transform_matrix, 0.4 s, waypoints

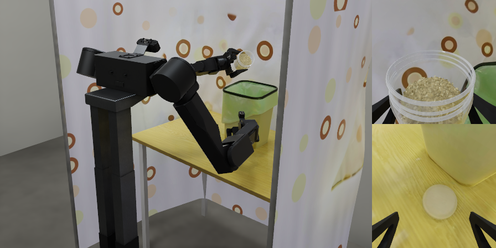R 644 -169 88, 52 52 -68, 70 -72 -1, 99. L 810 -75 423, 82 -57 7, -24 -46 -85, 85. Base. Camera -974 -1076 838, 75 57 -34, 60 -80 0
right matrix: 0.493 0.695 0.522 0.644 0.466 -0.718 0.516 -0.169 0.734 -0.011 -0.679 0.088; gripper: 0.099
left matrix: -0.521 -0.244 0.818 0.810 -0.681 -0.459 -0.571 -0.075 0.515 -0.854 0.073 0.423; gripper: 0.085
base: 0.000 0.000 0.000

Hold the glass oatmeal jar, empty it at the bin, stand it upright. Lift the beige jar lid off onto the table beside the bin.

right matrix: 0.486 0.695 0.529 0.639 0.468 -0.719 0.514 -0.176 0.738 -0.003 -0.675 0.123; gripper: 0.100
left matrix: -0.570 -0.044 0.820 0.812 -0.803 -0.182 -0.568 -0.072 0.174 -0.982 0.069 0.423; gripper: 0.044
base: 0.000 0.000 -0.001
